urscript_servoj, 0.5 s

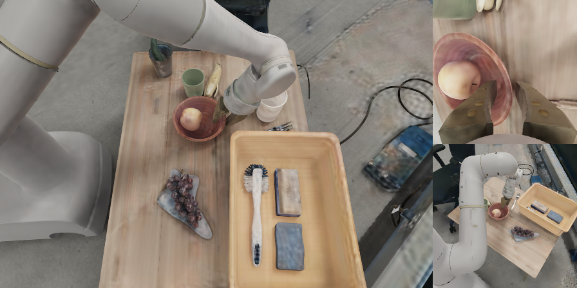R joints 38 60 -14 75 28 69 -67, 596 46 47, -41 5 -91, 90 -12 -41, 42. Camera 549 -411 784, 3 45 -89, 100 -6 1
servoj([0.6579, 1.0500, -0.2390, 1.3074, 0.4964, 1.2056, -1.1728])
rq_move(183)

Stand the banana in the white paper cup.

servoj([0.7698, 0.9009, -0.2829, 1.4000, 0.4679, 1.1907, -1.0607])
rq_move(182)
